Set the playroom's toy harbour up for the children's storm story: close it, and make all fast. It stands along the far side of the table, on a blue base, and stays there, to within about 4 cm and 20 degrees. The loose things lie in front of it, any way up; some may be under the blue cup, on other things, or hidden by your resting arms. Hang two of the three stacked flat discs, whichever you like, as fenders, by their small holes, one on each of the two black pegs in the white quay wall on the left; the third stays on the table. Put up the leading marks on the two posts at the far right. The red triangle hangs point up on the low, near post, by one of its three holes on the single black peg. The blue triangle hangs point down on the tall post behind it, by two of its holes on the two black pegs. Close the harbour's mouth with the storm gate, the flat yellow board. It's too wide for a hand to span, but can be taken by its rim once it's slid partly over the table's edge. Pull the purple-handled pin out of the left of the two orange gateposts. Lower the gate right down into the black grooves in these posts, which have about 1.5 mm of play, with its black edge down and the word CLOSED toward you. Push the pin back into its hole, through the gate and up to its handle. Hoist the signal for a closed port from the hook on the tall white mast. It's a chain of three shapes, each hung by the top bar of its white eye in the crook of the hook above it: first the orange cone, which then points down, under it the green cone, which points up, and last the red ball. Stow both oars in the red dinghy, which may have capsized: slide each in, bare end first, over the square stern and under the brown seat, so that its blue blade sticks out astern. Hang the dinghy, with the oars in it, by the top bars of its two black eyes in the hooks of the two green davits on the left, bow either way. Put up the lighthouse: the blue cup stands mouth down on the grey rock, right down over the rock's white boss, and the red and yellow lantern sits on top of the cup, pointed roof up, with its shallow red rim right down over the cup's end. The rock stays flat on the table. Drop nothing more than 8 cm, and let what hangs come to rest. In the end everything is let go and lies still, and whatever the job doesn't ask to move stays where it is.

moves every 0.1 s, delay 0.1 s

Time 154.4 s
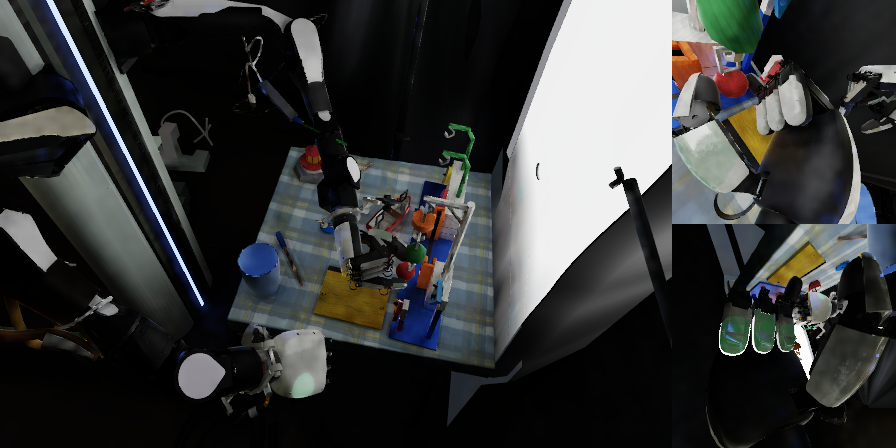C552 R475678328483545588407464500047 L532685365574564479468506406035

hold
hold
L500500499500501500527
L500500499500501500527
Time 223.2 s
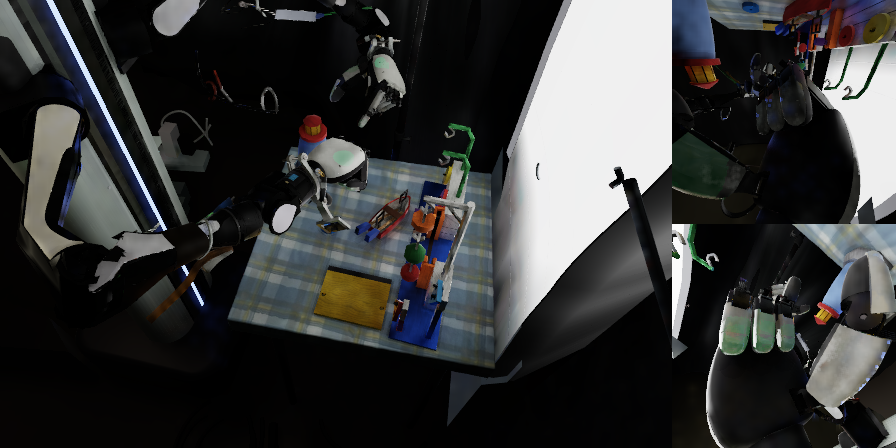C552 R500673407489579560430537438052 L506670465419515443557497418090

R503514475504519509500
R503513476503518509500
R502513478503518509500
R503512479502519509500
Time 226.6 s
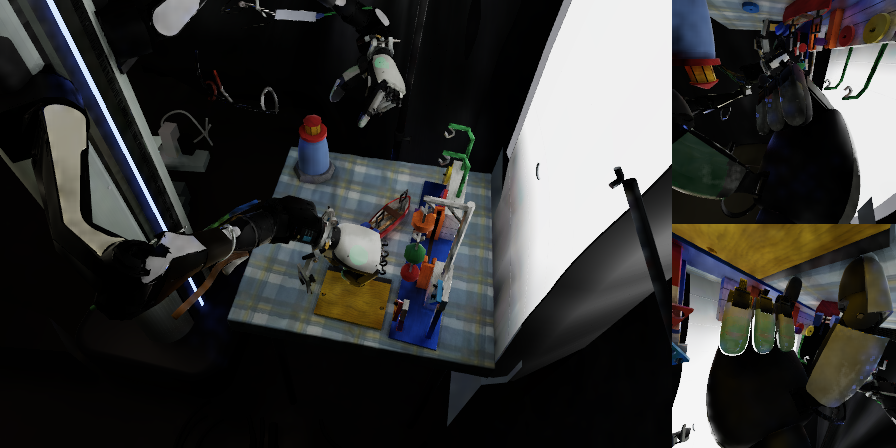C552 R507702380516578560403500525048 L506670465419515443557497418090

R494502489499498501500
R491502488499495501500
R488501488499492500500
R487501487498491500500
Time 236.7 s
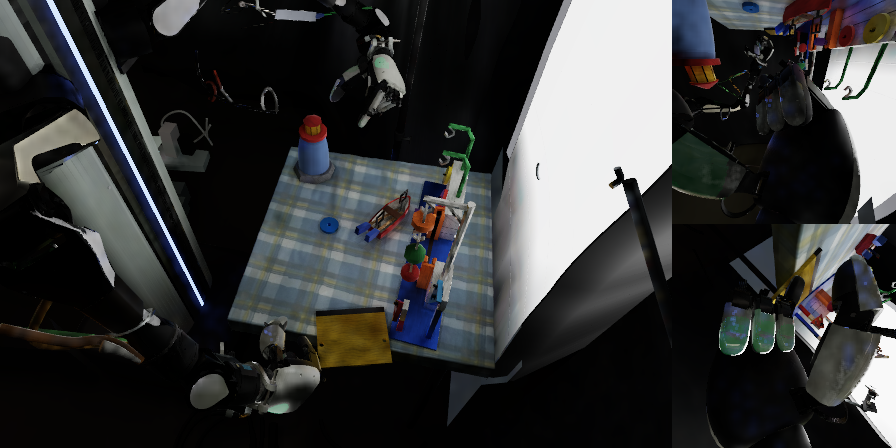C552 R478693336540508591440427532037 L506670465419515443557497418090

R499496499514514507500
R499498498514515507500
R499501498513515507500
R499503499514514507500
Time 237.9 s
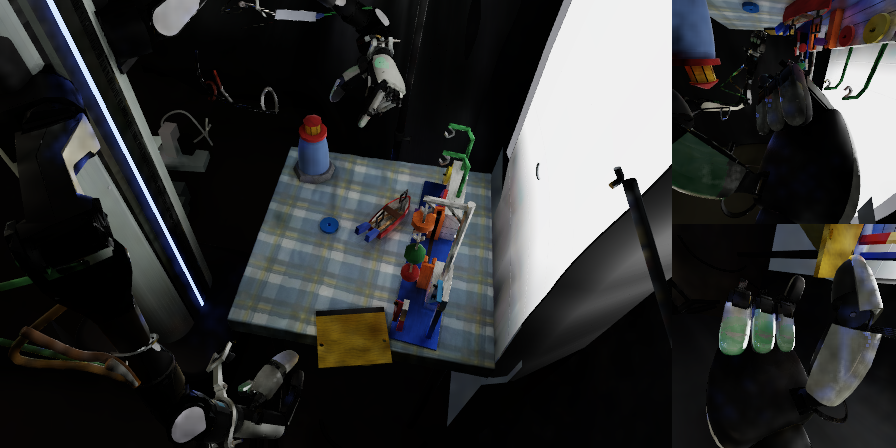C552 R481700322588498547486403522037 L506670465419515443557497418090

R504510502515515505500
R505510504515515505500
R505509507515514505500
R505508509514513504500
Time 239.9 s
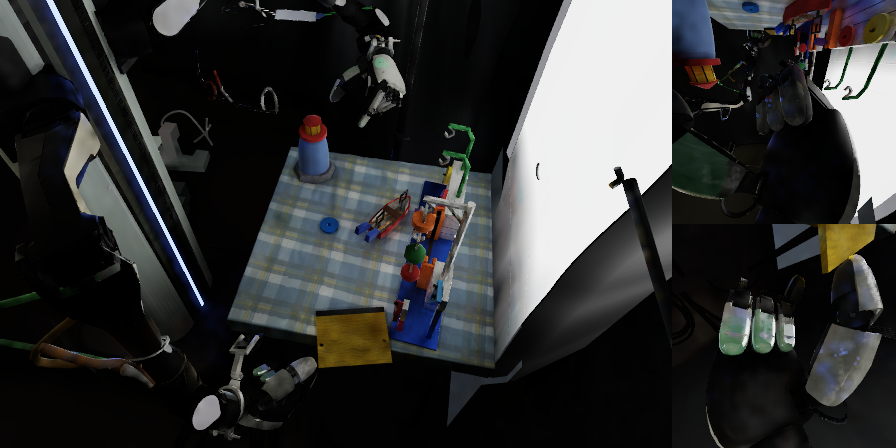C552 R487705323598501518500400501037 L506670465419515443557497418090

hold
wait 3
R506500508500498500500
R511499514
R513498516500497500500
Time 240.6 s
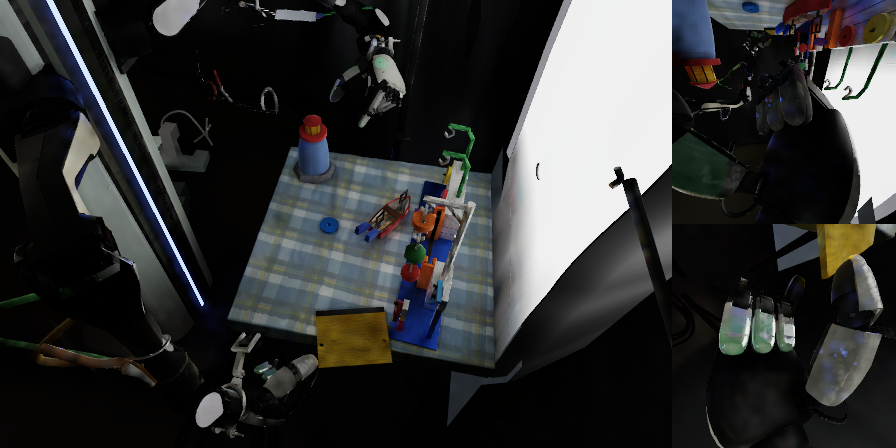C552 R488705325598500519500400501037 L506670465419515443557497418090

R511499513
R509500510499498500500
R507500508
R505501507500498500500
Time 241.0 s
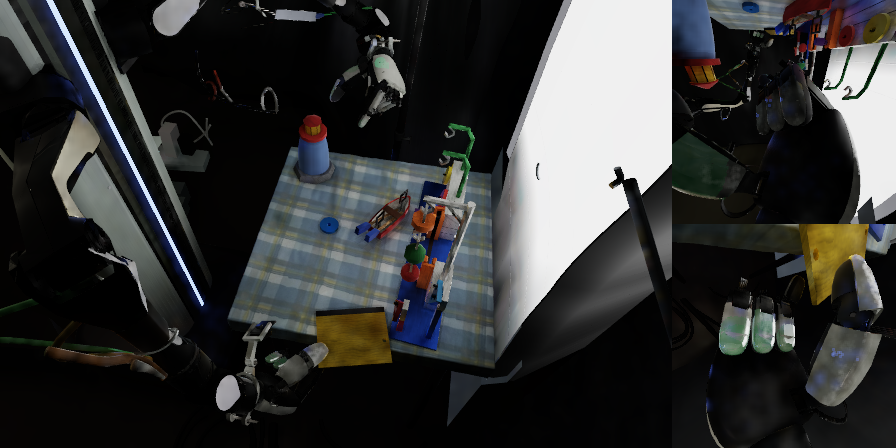C552 R493704331598500522500400500037 L506670465419515443557497418090

R504501506
R505501505
R506500504
R505500504
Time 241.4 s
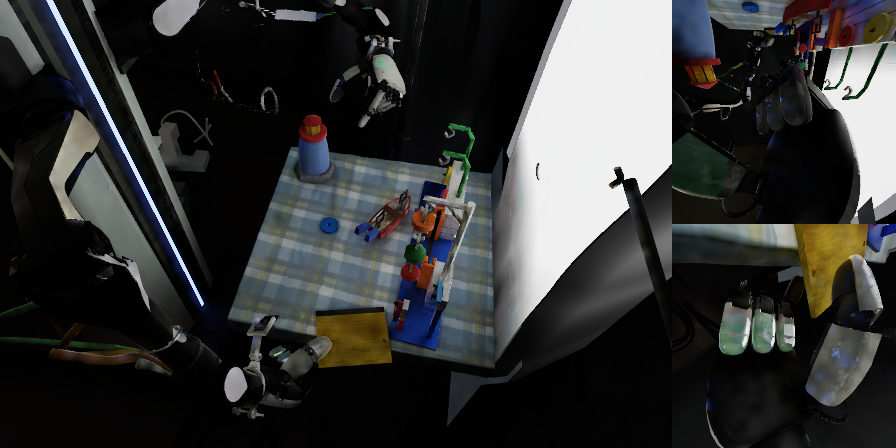C552 R494705333597501523501400499037 L506670465419515443557497418090

R503500502
hold
R500500500500501500465
R500500499500501500465
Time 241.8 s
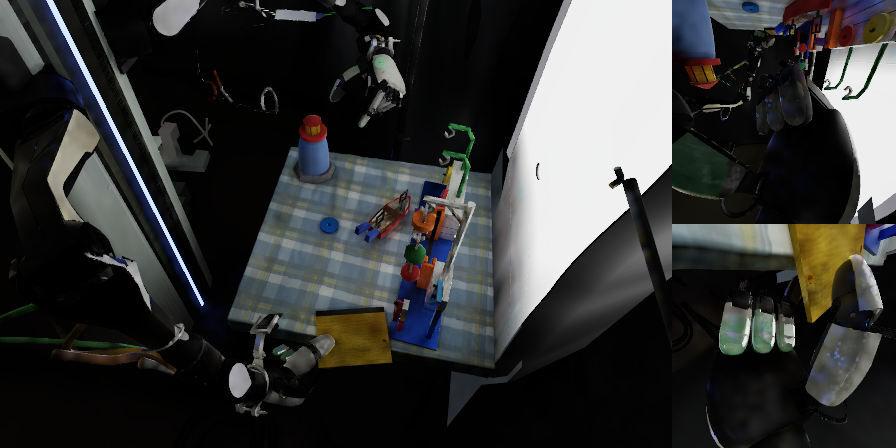C552 R495705334597500523500400500024 L506670465419515443557497418090

R500500499500500500478
hold
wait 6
R496495503
R492491507
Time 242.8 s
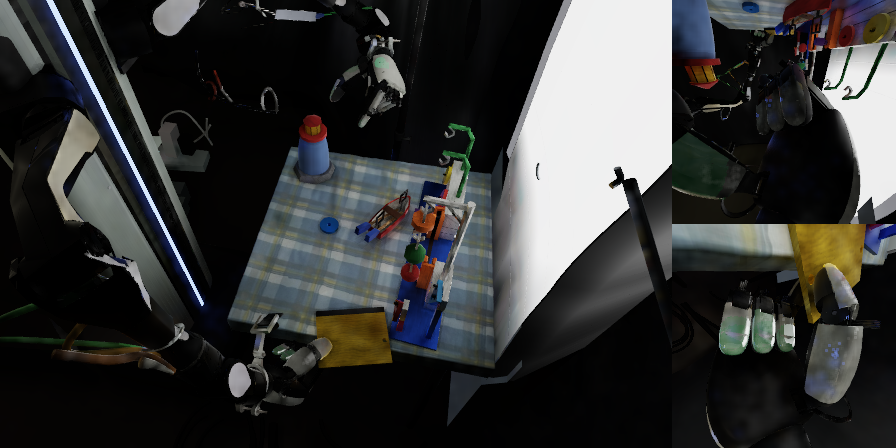C552 R495705334597500523500400500006 L506670465419515443557497418090

R488487514
R486484516
R485482518
R485481522
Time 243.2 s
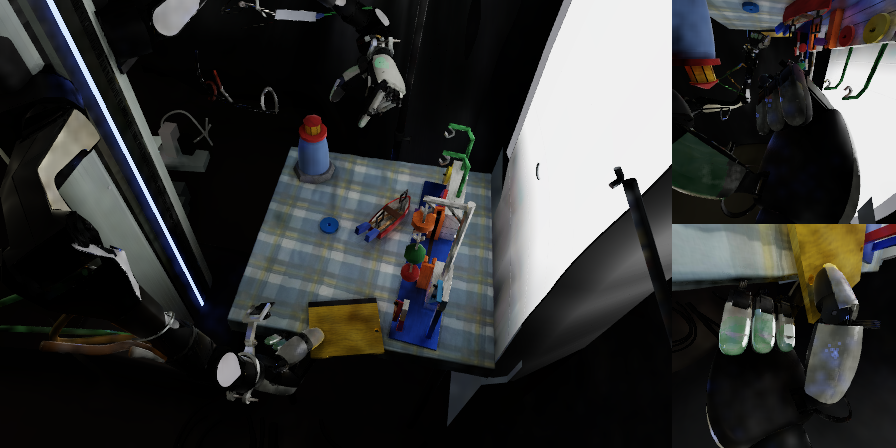C552 R490701338597501523501400501006 L506670465419515443557497418090

R490487517
R496492509
R499495508
R499497506
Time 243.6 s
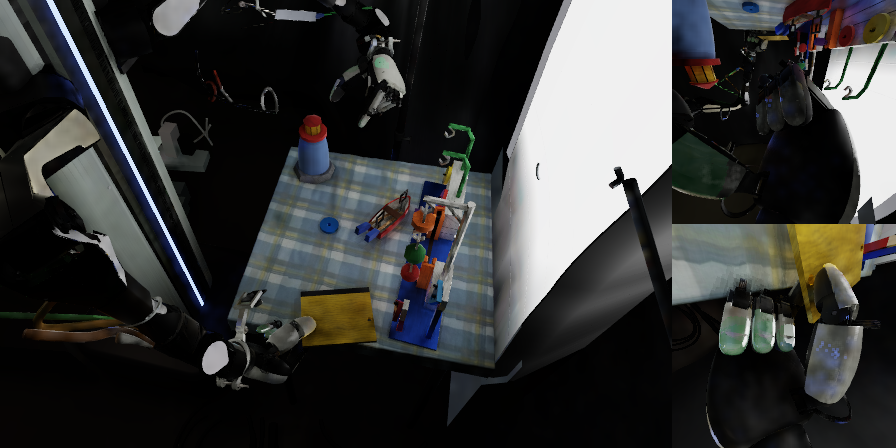C552 R487697341597501522501400502006 L506670465419515443557497418090

R499497506
R500497506
R500498505
R500499504
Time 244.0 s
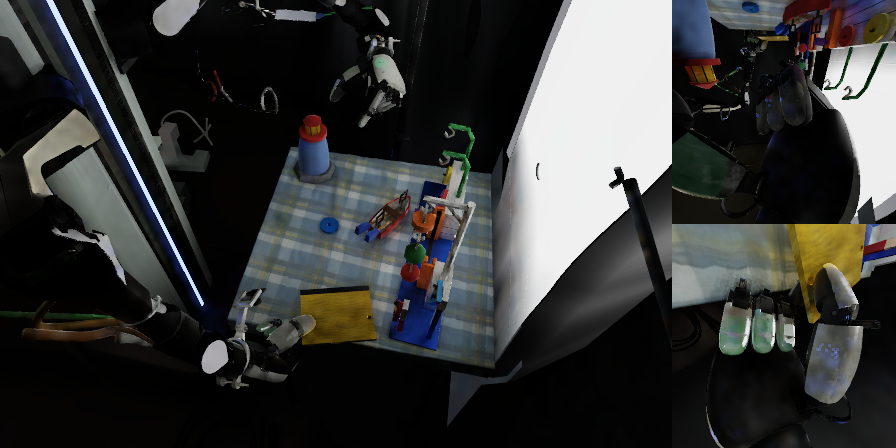C552 R487697342597501523501400502006 L506670465419515443557497418090

R500499503
R500500503
R500500503
R500500502
R500500502
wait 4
R499488498
R498477495
R498474494497494497498
R500478488493489494498
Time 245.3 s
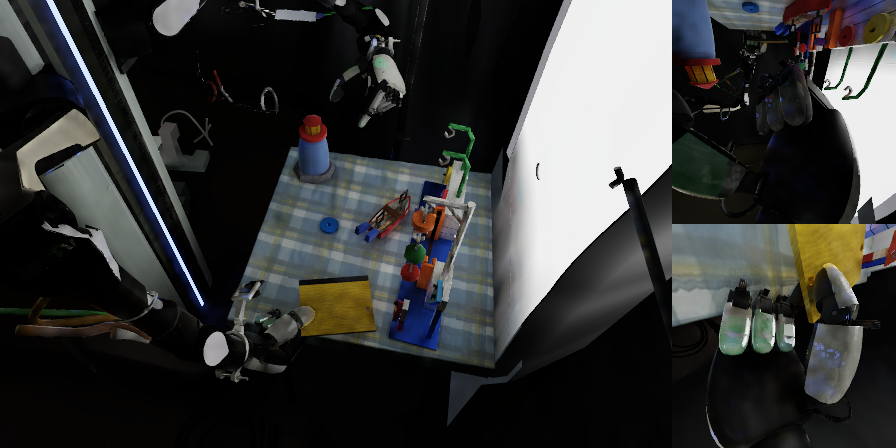C552 R486692346597500525501400495006 L506670465419515443557497418090

R504482484492487491498
R506483484492486490498
R506484486492486489498
R506485489492485489498
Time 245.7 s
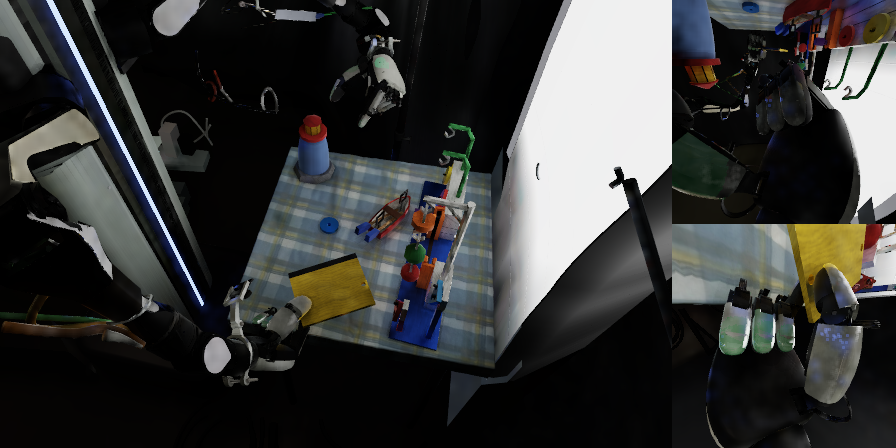C552 R486685347589490545490401498006 L506670465419515443557497418090

R507486491493486489498
R507487492493486489498
R506488494493486489498
R505488494493486488498
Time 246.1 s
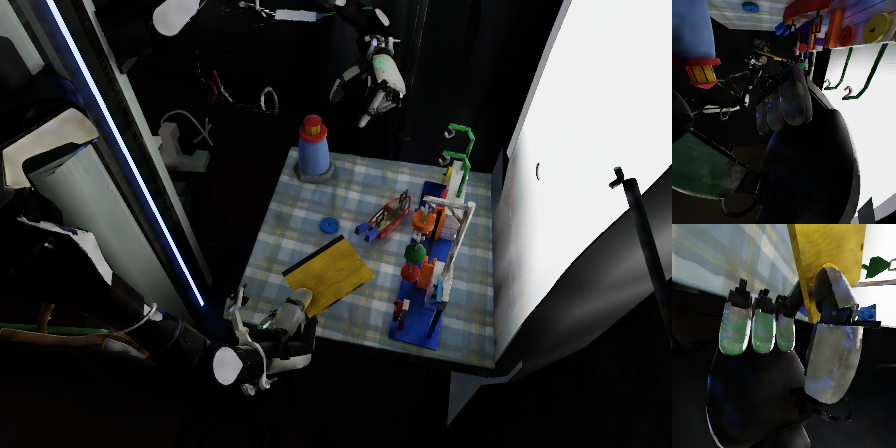C552 R486679348571479567474404498006 L506670465419515443557497418090

R506489494493487488498 L500495486497505495495
R506490494494488489498 L500491471494509490495
R506494492495492492498 L500490473493507492500
R506494492495493492498 L498490472493508492491
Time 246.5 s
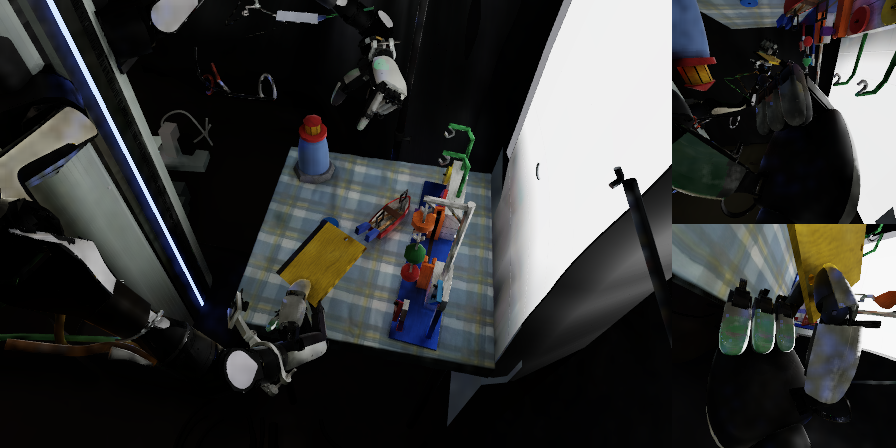C552 R486675350554473579462408494006 L507668459417520448551489414090

R505493494494491491498 L497491469494510490491
R506493493495493492498 L498491471494508492493
R506494493495493492498 L497490470494508493489
R505494494494491491498 L496490467494509491490
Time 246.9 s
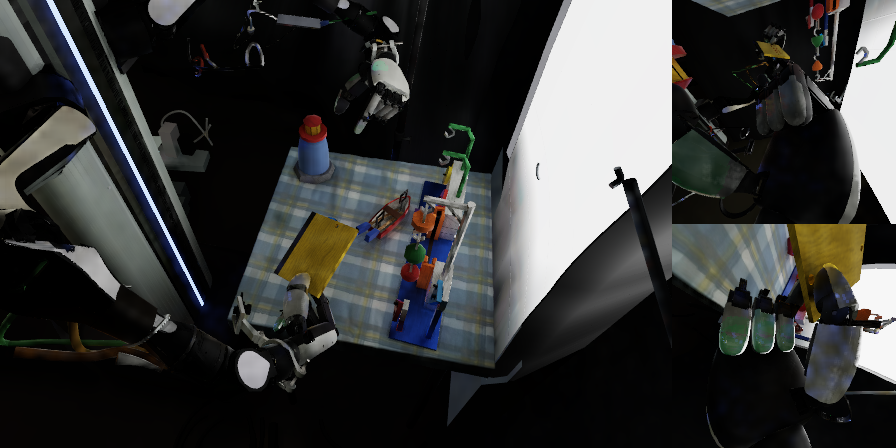C552 R486672352539470587454412490006 L506664449414526455539477411080

R505494494495493492498 L497490469494508492493
R506494494496493492498 L495489468494509492489
R505494494495492491498 L494489467494510490491
R506494494496493491498 L494489469494509492493
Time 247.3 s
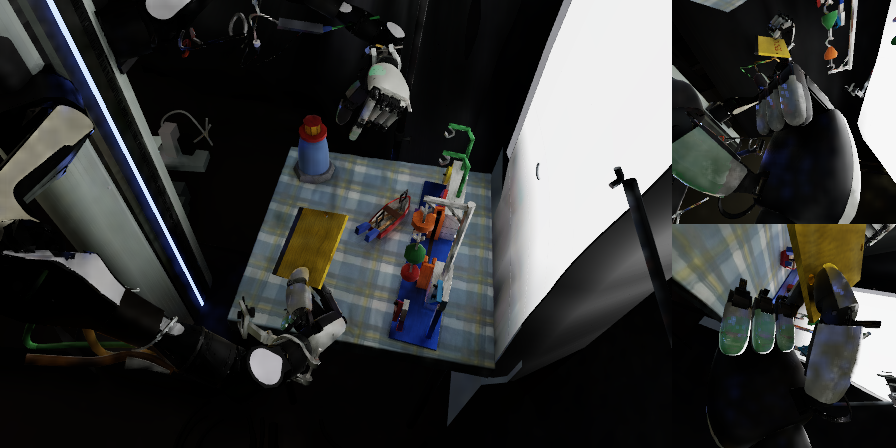C552 R486669354521469593447417484006 L505661439414534463526468409068

R506494494496494491498 L492488467494509492489
R506494495496493491498 L492488465495510491490
R506494495496493491498 L491487466495509492493
R507494496496493491498 L491487465494509491489
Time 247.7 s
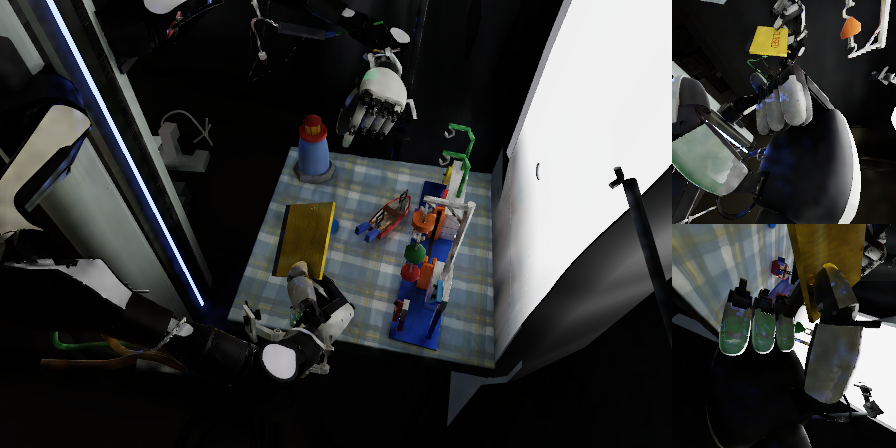C552 R485666355503469595441423477006 L503656427414542470511459410056

R506494496496492491498 L490487465495510490491
R506494496496493491498 L491487467495509491493
R507494496497494491498 L490487465495509491489
R507494496497493491498 L490487464495510491490
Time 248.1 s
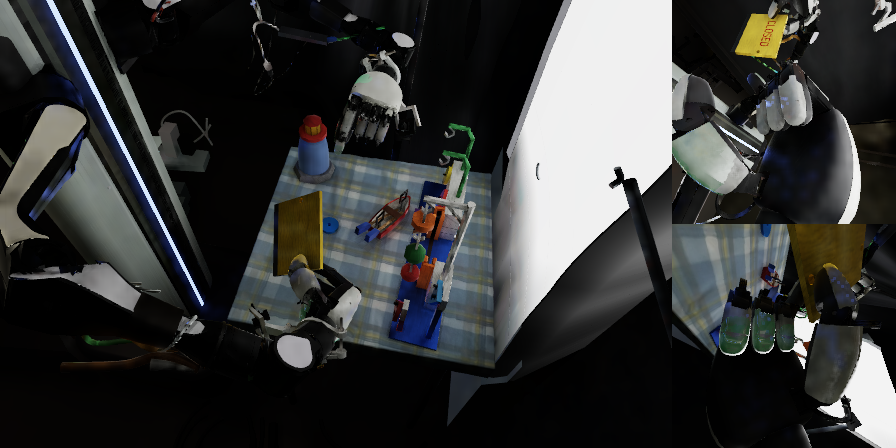C552 R485663357485472595436429469006 L501651415418551476496452412045

R507494496497494492498 L490487465495510491494
R506494498497493491498 L489486464495510491492
R506493498497493490498 L489486464495509490493
R507493498497494491498 L490486466495509491495
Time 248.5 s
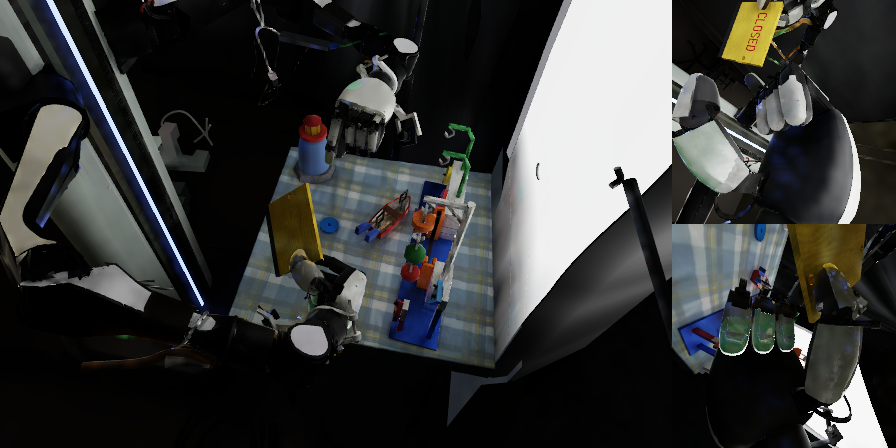C552 R485660358468477592434436461006 L498646402422560483479449417034

R507493498497493492498 L489487465495510491500
R506494499497492491498 L489487464495510489500
R507494499498494491498 L488488467496509490500
R507494500498494492498 L488489467496509491500
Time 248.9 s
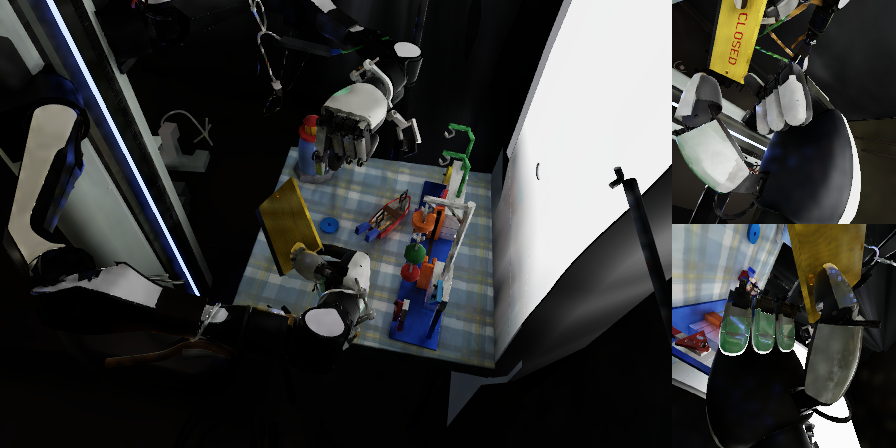C552 R484657360452483586434442452006 L495641390429570487463448423032

R506494499497494492498 L490491469496509492500
R507495499498495493498 L491492472497508492500
R507496498499498494498 L492493478497506494500
R507498498498499495498 L493496482498506495500
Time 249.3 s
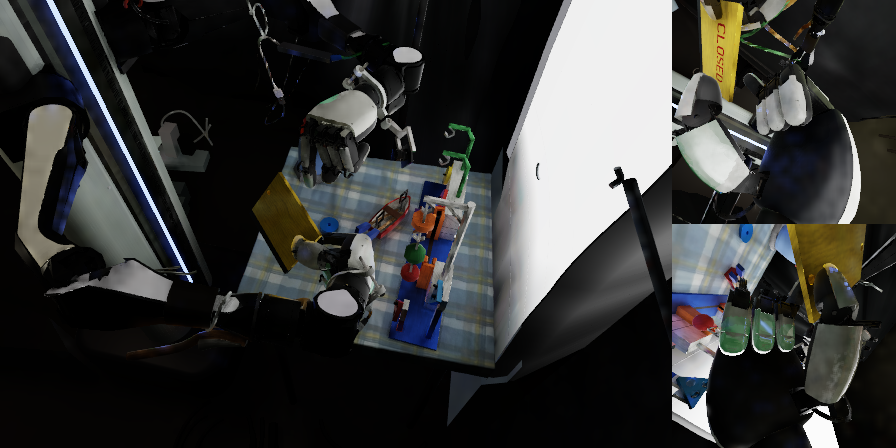C552 R484654362439490578436448443006 L491638379437577490449449431032

R506498497498499495498 L494500485498506495500
R506498497499499496498 L496501487498505496500
R507498497499500497498 L495500489499504497500
R507499497499501497498 L496500490499504497500
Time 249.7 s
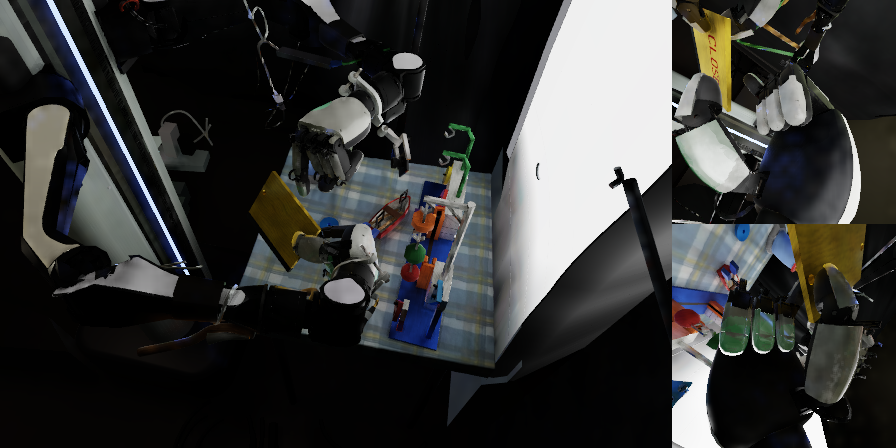C552 R484652362433493574438450440006 L490638374441580492442451435032

R507499497499501496498 L497500491499504497500
R506500497499501496498 L497500491499504497500
R506500497499501497498 L497500491499503497500
R506501496499503498498 L497500494
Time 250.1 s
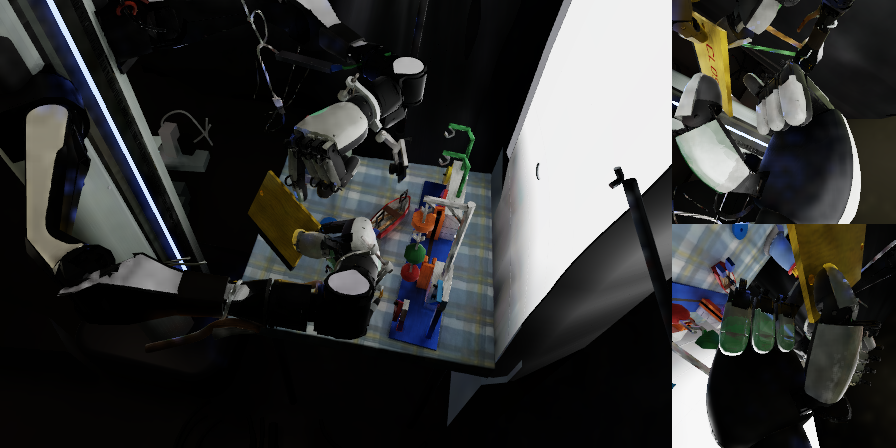C552 R484652363429497571439452437006 L490638371444582493438452438032

R507501496500504499498 L498500497
R507502495500505499498
R506502495500505499498
R506502495499505499498
